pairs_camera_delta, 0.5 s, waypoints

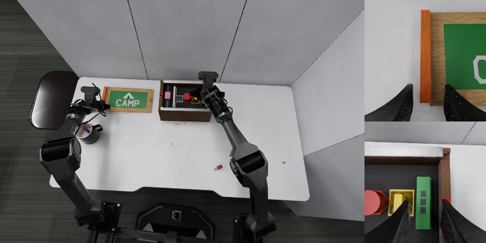R 104 -130 935, 1 -19 98, 100 3 -1, 30. L -413 -87 1041, -3 -19 98, 100 5 4, 31. Camera 996, 0 -38 -93

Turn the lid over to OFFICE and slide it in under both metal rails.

R: position x=-1 y=+0 z=+0 rotation rx=+0.2 ry=-0.2 rz=-0.3 grip=+1 | L: position x=-1 y=-8 z=-4 rotation rx=+1.0 ry=-0.3 rz=+0.4 grip=+1
